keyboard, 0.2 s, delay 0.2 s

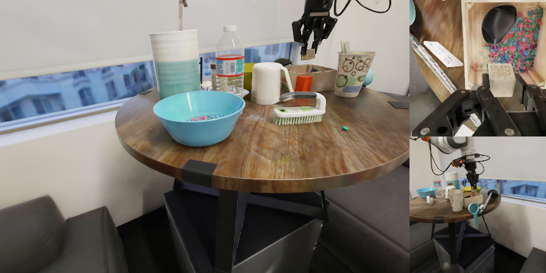R 335 81 710, 0 100 8, -98 2 -17, 30. Camera 193, -3 47 88, 100 6 0

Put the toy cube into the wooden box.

> f11 x30
